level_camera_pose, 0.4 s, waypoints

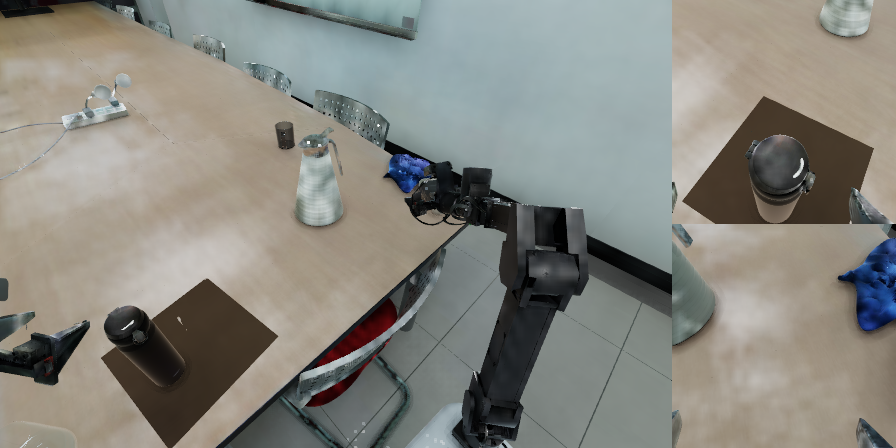R 237 550 685, -44 46 77, 89 13 43, 86. L -385 385 212, 16 51 84, 98 -2 -17, 86. Camera 696, 0 69 73, 100 0 0
R559637421456546577589513543086 L404596303516551584598498483086

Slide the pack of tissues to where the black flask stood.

R592640442494557582599516496087 L404596303516551584598498483087
